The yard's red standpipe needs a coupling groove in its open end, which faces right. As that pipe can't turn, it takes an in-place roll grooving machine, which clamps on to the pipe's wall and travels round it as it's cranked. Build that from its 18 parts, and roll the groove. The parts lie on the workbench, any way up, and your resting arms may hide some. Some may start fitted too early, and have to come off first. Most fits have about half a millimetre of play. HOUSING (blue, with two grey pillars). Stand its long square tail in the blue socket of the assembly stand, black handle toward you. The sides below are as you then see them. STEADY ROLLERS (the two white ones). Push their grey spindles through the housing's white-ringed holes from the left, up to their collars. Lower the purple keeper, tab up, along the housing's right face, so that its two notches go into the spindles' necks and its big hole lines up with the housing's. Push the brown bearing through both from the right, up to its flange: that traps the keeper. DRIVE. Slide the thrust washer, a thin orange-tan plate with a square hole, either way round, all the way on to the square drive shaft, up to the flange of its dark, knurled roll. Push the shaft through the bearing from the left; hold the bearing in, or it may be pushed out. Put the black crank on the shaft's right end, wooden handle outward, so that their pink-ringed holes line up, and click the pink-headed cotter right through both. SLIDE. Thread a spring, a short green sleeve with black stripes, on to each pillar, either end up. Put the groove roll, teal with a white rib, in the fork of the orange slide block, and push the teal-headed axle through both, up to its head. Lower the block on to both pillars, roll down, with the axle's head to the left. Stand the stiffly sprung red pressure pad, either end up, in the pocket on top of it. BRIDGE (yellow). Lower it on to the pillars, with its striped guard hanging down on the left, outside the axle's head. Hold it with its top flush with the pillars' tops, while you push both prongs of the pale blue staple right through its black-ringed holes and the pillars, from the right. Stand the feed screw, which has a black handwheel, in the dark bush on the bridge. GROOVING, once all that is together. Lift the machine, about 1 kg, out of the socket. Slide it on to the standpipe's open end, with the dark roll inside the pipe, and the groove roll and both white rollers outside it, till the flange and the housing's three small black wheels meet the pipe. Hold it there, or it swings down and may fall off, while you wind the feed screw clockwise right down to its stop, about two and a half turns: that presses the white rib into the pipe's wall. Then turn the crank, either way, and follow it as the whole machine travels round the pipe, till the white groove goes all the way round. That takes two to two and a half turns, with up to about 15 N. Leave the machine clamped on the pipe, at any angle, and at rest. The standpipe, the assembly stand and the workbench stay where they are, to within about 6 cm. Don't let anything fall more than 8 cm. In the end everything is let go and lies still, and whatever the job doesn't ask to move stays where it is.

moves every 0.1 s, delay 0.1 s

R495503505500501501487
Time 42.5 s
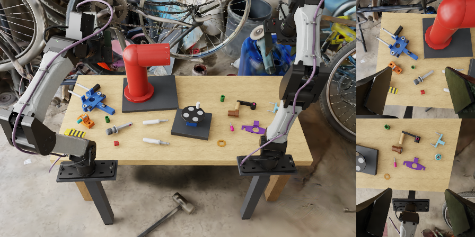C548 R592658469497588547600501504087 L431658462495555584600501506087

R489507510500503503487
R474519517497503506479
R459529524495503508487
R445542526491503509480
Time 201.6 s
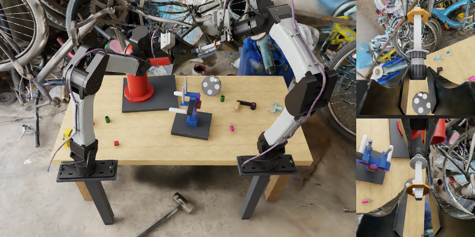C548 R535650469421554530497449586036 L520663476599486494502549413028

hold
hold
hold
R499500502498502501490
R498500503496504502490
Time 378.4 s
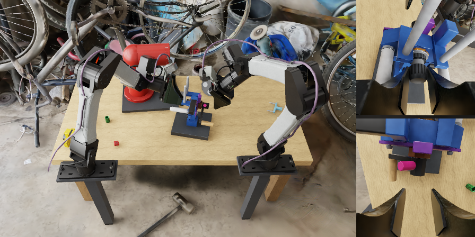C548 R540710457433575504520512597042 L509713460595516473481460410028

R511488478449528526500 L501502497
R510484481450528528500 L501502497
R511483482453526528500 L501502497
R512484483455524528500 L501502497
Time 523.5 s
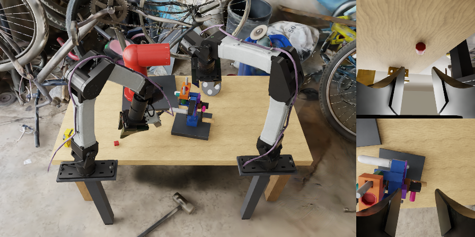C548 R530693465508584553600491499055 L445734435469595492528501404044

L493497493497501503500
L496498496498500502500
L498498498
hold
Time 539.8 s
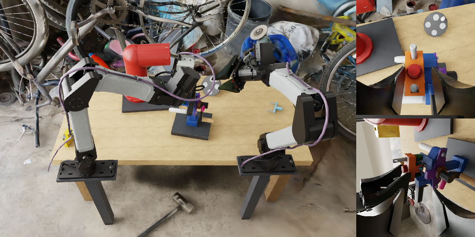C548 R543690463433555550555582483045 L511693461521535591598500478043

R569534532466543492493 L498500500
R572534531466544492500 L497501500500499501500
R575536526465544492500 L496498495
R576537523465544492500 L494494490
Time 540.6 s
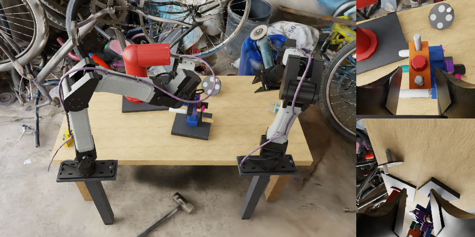C548 R594714481491595530502530405038 L509694457519539590597506476061

R578538500466540491500 L501451471506514486518
R574537498469537491500 L505442469506524488511
R558536499477528493500 L521425479513536491517
R544534500483520494500 L536412488520545493511
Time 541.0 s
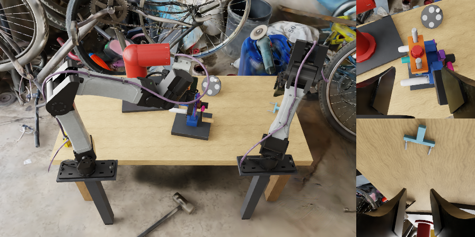C548 R615724485504600508472509405038 L508683450536536586592503461079

R523529495488511497500 L542420497531545497507
R509524493491506499500 L542427503540542499500
R503515494493503500500 L540436499547536500500
R502512495494502500500 L535447494551532501500
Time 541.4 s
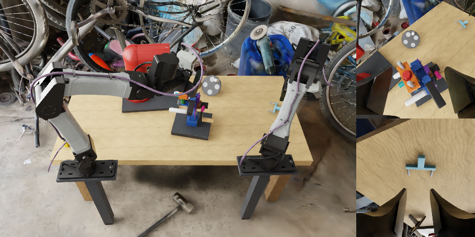C548 R620730485506600502464504407038 L517669452566519573569522431086

R502511495495501500500 L530455483550527500500
R502510495495501500500 L525455475549524499500
R502510496495501500500 L517452469542520495500
R502510495495501500500 L511450467536517492500
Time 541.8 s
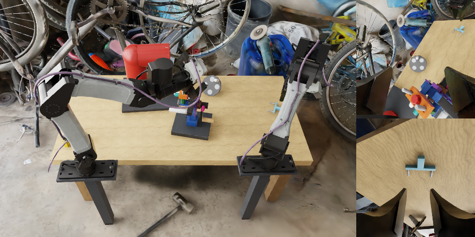C548 R620731484506600500464502407038 L525667449582501557545559433086

R502508496496501500500 L508459469525514491500
R502503498497501499500 L504468473517510491500
L501470480511507490500
L500471484508506490500
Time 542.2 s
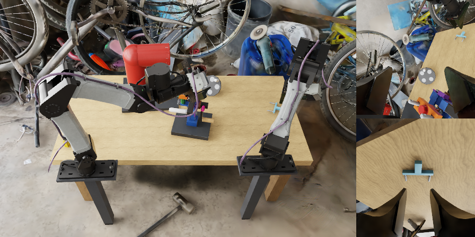C548 R621733484507600498463501407038 L527665445586497550538568438086

R498499498 L499470486506505489500
R497500497 L499470487505504488500
R497501497 L498470487505504488500
R497501498 L498471487505504488500
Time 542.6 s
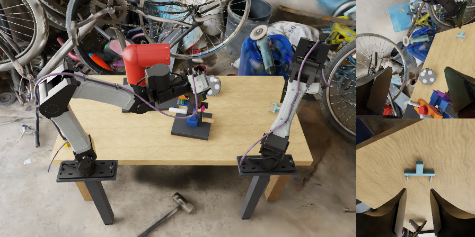C548 R621733484507600497463500407038 L527665444587496549538569438086

R498500499 L498472489504504489500
L497473493504502490500
L497476496503501491500
L498485498502500494500
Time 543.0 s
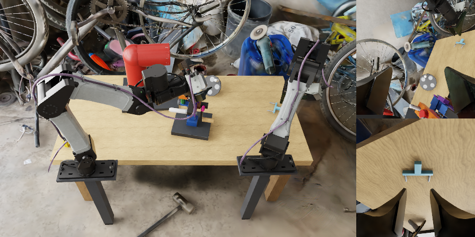C548 R621733484507600496463499407038 L527659442588487546542568440086

L499494499
hold
L500503501
L500503501
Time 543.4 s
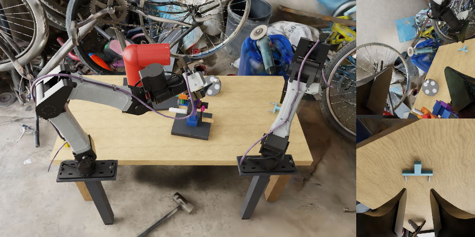C548 R621733484507600496463499407038 L527657441588485546543567440086

L500502501
L500503501
L500503501
L500503501
L500502501
L500502501
L500502501
R503505506503500500500 L500502501
R505509511506500499500 L500502501
R505520511506500499500 L500502501
R505530509505500499500 L500502500
R502534503502500500494 L500502500
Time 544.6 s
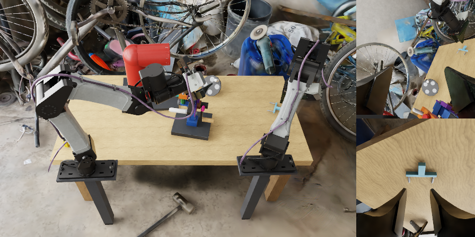C548 R622736485508600499463502407038 L527657441588485546543567440086

R500532499501500501494 L500502500
R501525499502500500494 L501502500
R501521500 L501502500
R501519499501500501500
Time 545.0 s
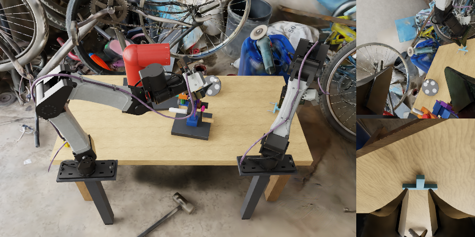C548 R621743484507600497463500407031 L527657441588485546543567440086

R500518497
R500514497
R500509498
R500507499
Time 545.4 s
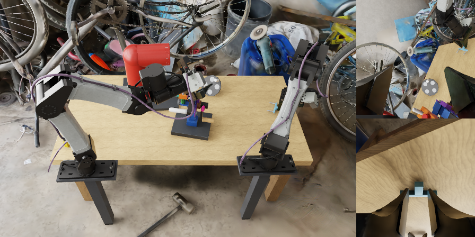C548 R621746484507600496462499407031 L527658441588485546543567440086

R500507498
R499507498
R499507498
R499505499
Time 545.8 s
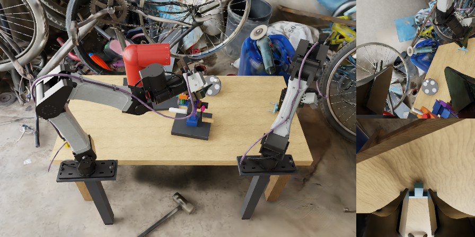C548 R621747483507600496462499407031 L527658441588486546543567440086

R500502501
R500501502
hold
hold
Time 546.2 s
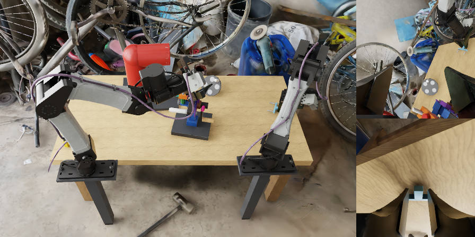C548 R622747484507600498462501408031 L527658441588486546543567440086

hold
hold
hold
hold
R499500499499500500470
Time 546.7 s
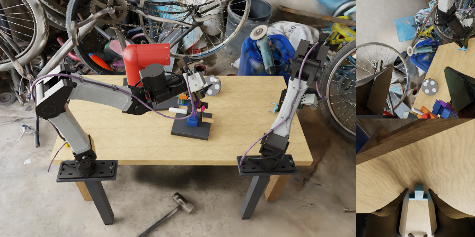C548 R621747484506600498462501407023 L527658441588486546543567440086

R499500499499500500470
R499500499499500500485
R499500499499500500488
R499500499499500500488
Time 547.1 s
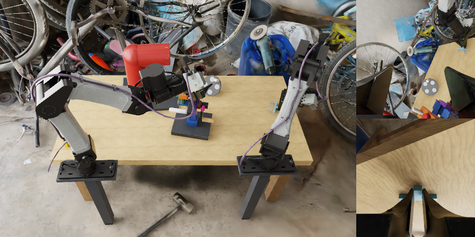C548 R621747483506600497462500407013 L527658441588486546543567440086

R499500499499500500488
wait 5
R499495495498500501490 L495499497
R497489492496500502490 L491499494500499501500
R495481492497499502490 L493498497
R495474497499498502490 L494497501501499500500
R483464501503493506490 L496496505
R471453504507487511490 L499496507
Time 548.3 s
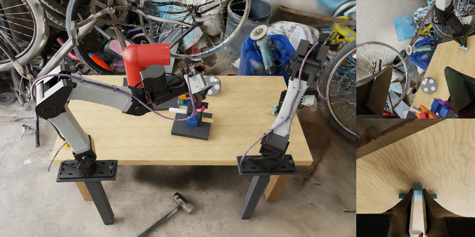C548 R618745479501600491464492407013 L527659441588487546542568439086

R450438503512479517490 L499496505
R433427501517473522490 L499496504
R421422497519469525490 L498494504
R416424488518468527490 L498493504
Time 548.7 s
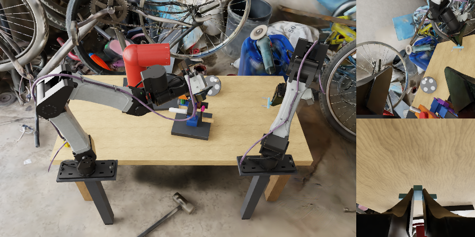C548 R605730481486599502484500401013 L527660441588488546541568439086

R415428479516467528490 L498493504
R416430475516468529490 L498493504
R418428472517469529490 L498494504
R420425471517470530490 L499494503
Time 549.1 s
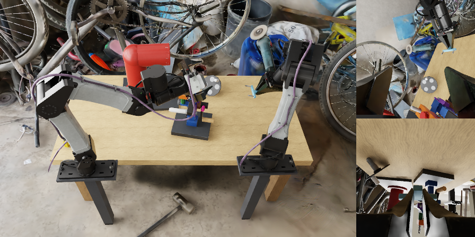C548 R582712477461592507514513402013 L527660441588488547542568440086

R422423469518471530490 L500494501
R424421469519471530490 L500495500
R427418469521473531490 L501497499
R430414470522474531490 L501498499
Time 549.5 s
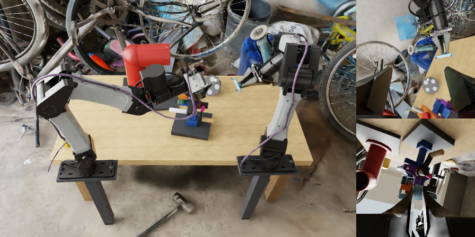C548 R560695468437578503535532412013 L527659442587486547543568441086

R435416468521475531490
R440419467520477530490
R452430468517480526490
R461438470515484523490
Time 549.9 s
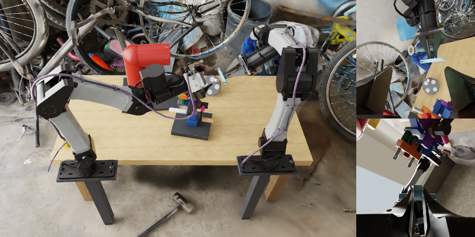C548 R542677460421561495545553428014 L527658442587486547543568441086

R474450477513488518490
R482459481511492514490
R489467486510495510490
R492472489509497508490
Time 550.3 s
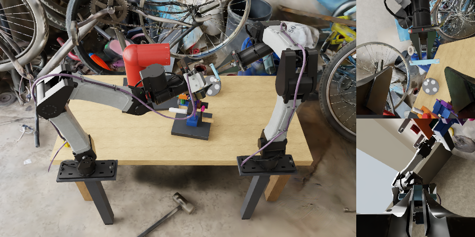C548 R536671457416554491545560434014 L527658442587486547543568440086

R494474490508497508490
R495475491508497507490
R495475491508498507490
R495476492508498507490
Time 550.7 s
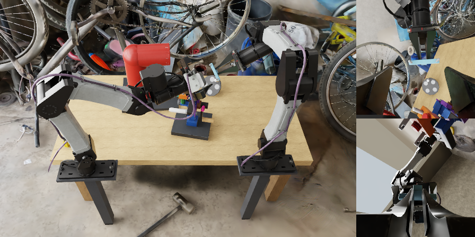C548 R535669456415552492545563436013 L527658442587486547543568440086

R495479492507498506490
R497486496505499504490
R498494499502499502490
hold
